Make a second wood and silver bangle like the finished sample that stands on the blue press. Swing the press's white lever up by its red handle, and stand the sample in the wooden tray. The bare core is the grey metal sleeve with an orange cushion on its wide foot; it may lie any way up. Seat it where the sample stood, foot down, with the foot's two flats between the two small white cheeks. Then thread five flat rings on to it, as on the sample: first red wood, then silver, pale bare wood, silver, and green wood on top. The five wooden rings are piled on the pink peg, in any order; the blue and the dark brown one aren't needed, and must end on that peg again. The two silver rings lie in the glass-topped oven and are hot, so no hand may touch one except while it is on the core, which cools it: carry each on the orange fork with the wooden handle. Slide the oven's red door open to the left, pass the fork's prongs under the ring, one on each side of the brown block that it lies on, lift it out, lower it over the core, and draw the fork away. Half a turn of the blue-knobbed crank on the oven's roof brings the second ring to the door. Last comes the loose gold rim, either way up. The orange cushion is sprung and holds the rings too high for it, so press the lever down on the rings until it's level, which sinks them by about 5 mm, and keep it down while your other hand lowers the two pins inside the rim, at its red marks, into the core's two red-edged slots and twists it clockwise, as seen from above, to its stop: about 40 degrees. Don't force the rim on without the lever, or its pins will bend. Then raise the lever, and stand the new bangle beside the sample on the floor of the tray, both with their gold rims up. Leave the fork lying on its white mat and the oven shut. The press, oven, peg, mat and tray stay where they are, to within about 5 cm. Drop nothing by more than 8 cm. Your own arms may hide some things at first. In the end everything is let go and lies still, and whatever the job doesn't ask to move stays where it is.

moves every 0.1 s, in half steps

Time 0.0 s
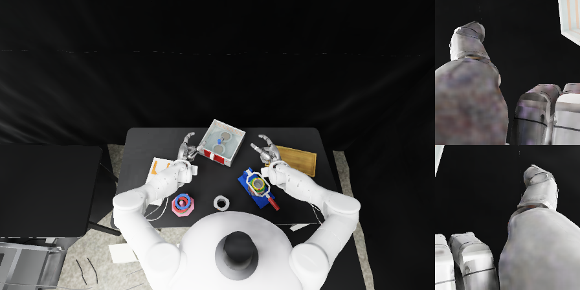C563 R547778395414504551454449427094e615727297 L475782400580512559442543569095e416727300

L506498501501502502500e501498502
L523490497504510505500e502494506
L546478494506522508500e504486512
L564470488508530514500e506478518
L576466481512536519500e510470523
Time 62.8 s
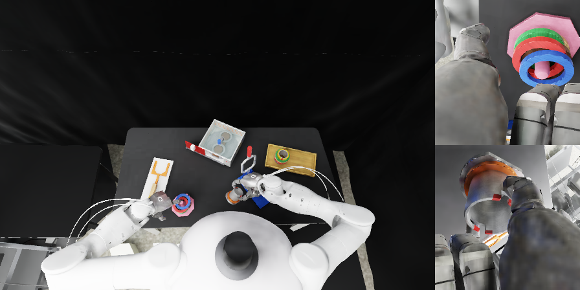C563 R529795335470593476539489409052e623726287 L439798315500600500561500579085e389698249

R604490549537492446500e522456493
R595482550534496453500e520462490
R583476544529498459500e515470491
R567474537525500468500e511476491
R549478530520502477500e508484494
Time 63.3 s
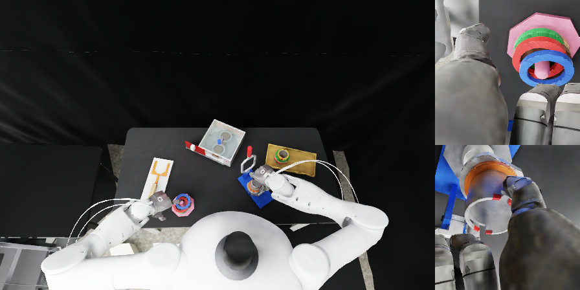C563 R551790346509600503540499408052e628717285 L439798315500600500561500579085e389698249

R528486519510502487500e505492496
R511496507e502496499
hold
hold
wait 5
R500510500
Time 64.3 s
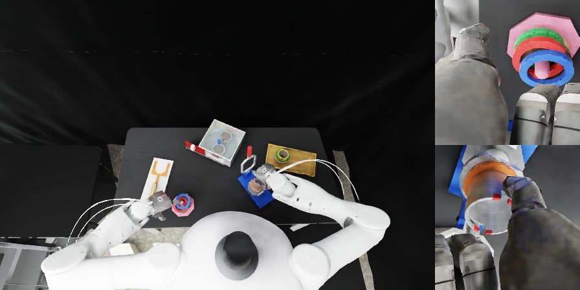C563 R553789348513599506540501408052e628716285 L439798315500600500561500579085e389698249

R500520500
R499526498
R499526498498500501500
R499524498
R499524498498498501500
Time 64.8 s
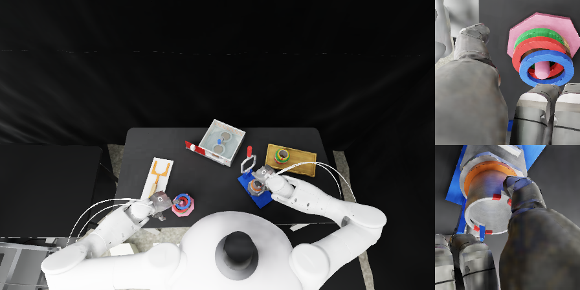C563 R554795348513599506540500408052e627718285 L439798315500600500561500579085e389698249

R499528498
R499528498
R499526498
R499518498
R500512500
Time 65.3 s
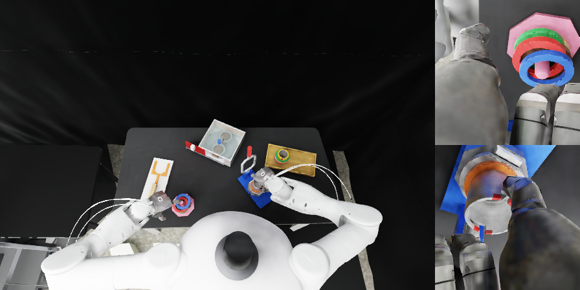C563 R554801348512599505540500408052e626720286 L439798315500600500561500579085e389698249

R500508500498500501514
R499502498498500501511
R499500498
hold
hold
hold
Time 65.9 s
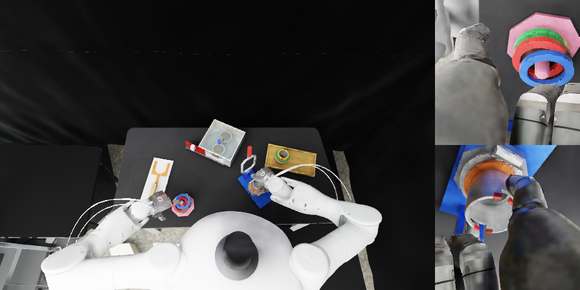C563 R553802348512599505540500408057e626721287 L439798315500600500561500579085e389698249

R500502500500500500518
R500500500500500500518
R500500500500500500508
hold
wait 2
R499488498
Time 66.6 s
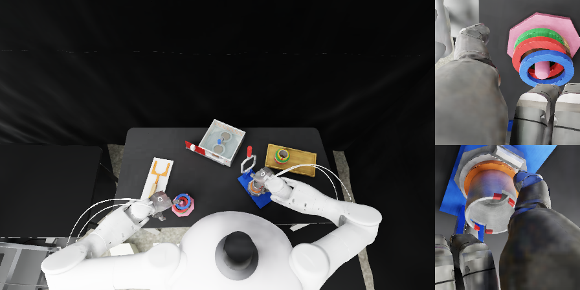C563 R553801348512599505540500408073e626720286 L439798315500600500561500579085e389698249

R497476500
R498472501
R500472500
R501472502e505500491
R501478502e504502492
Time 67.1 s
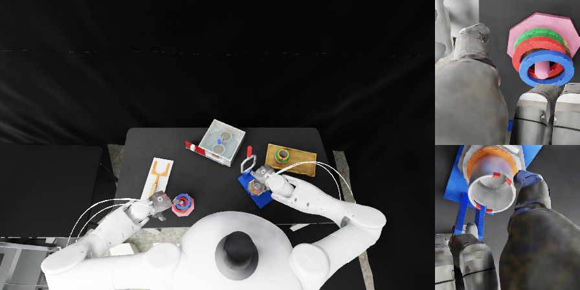C563 R553794348512599505540500408073e627719285 L439798315500600500561500579085e389698249

R500482497500500500511
R499476498500500500511
R500474500500500500505
R500476500
R500488500
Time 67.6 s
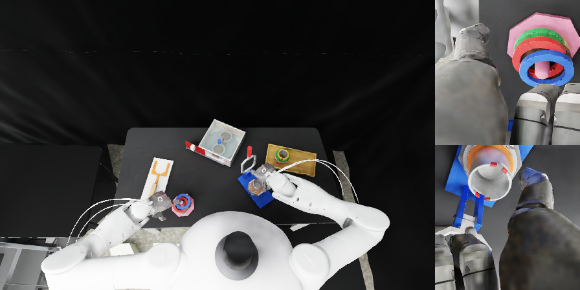C563 R553788348511599505540500408083e628717284 L439798315500600500561500579085e389698249

hold
hold
hold
R503498500e502500499
R508492501500498503500e505496491
R516484501498496507500e512490480
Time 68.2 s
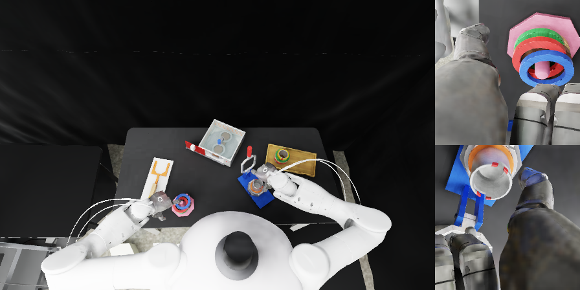C563 R554787348510599505541500409083e629716282 L439798315500600500561500579085e389698249

R527476502496494508500e518486471
R536468500497490510500e520482461
R543462497499488508500e523478454
R549458492499486508500e520474451
R553456487498486507500e521472448
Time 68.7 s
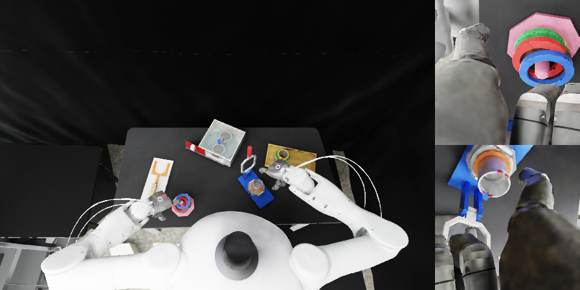C563 R564777346501600503552502414083e634710271 L439798315500600500561500579085e389698249

R558454483498486504500e518472448
R557454479500484503500e513472449
R554458475500484500500e510472451
R550462476499484498500e508474458
R543466477498486497500e504480466
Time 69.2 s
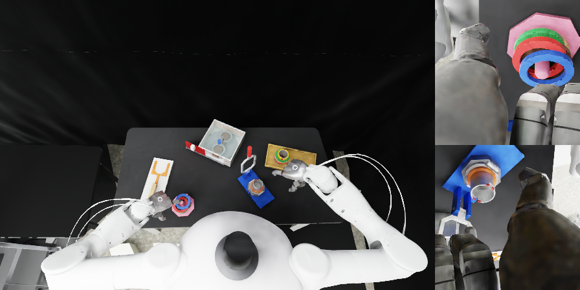C563 R578766340499600501564501423083e637703259 L439798315500600500561500579085e389698249

R532474483499492498500e502484473
R518486491502496499500e502490483
R508494497e501496494
hold
hold
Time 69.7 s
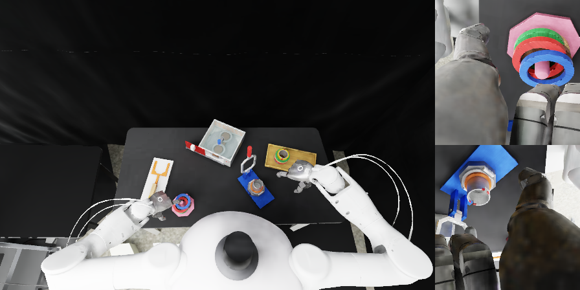C563 R581763338500600501566501425083e638701256 L439798315500600500561500579085e389699249

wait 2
L509504508
L516508518
L519508521
L519506521
L519506521
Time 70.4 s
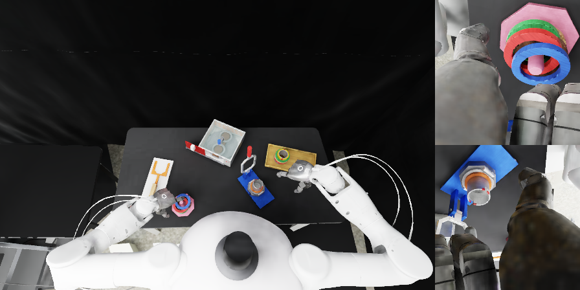C563 R581763338500600501566501425083e638701255 L443799319500600500561500579085e389702254

L516506518
L516506518
L518506519
L519506521
L519508521
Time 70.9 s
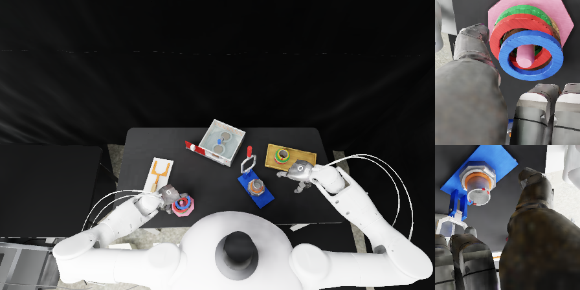C563 R581763338500600501566501425083e638701255 L448801324500600500561500579085e390706259

L519508521
L515506516
L511512511
L507522509
L508524507
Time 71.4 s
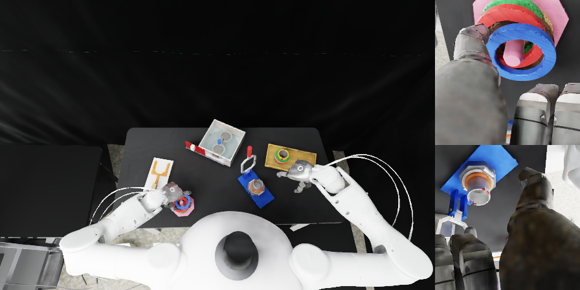C563 R581763338500600501566501425083e638701255 L451805328500600500561500579085e391709264

L505516504
L503510500
L500506500500500500492
L500502500500500500492
hold
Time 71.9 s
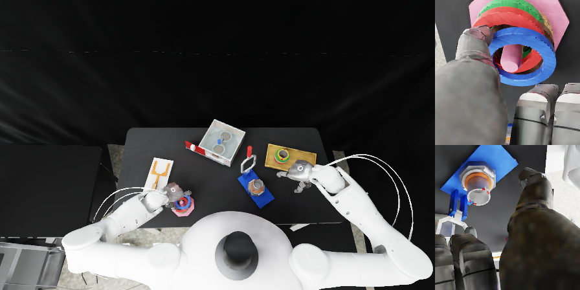C563 R581763338500600501566501425083e638701255 L451807328500600500561500579080e391711265

hold
hold
hold
L500500500500500500492
L500500500500500500492
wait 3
L500488500
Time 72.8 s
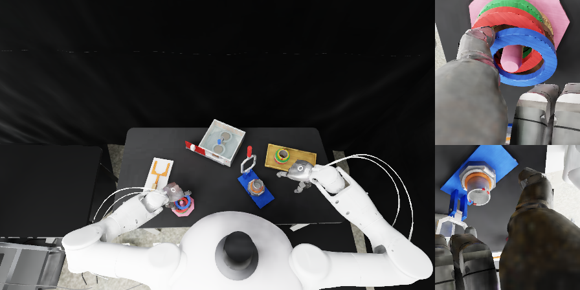C563 R581763338500600501566501425083e638701255 L451807328500600500561500579076e391710265

L500476500
L498472501
L498472501
L498482501
L498482501
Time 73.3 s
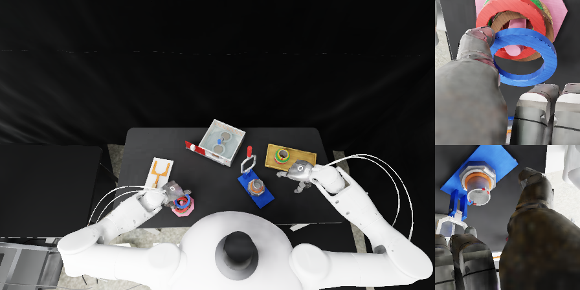C563 R581763338500600501566501425083e638701255 L451800328500600500561500579076e390708262

L500474500
L498472501
L497472500
L499482498
L498496501
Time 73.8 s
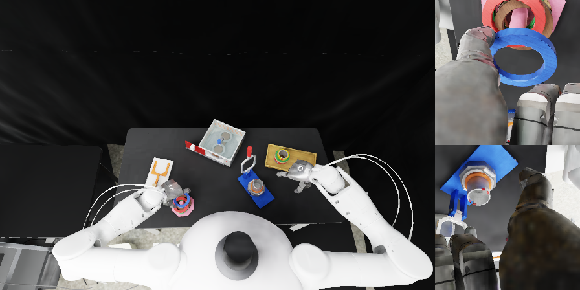C563 R581763338500600501566501425083e638701255 L451795328500600500561500579076e390706260

hold
hold
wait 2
L512504503500500497500e502504509
L543518510499500493500e507518532
L578532515500498490500e515530562
